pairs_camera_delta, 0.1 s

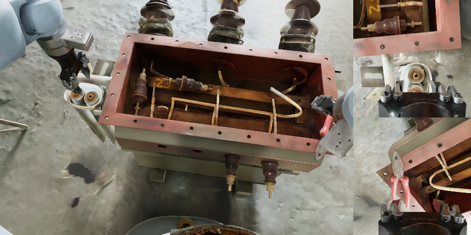R 382 -5 668, 29 2 96, -77 -58 25, 67. L -273 -95 792, 0 40 92, -25 89 -39, 55. Camera 1380, 0 -40 -92

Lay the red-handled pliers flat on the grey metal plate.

R: position x=+14 y=+40 z=-6 rotation rx=+0.2 ry=-0.2 rz=-1.0 grip=+1 | L: position x=+0 y=+0 z=+0 rotation rx=+0.0 ry=+0.1 rz=+0.0 grip=-1
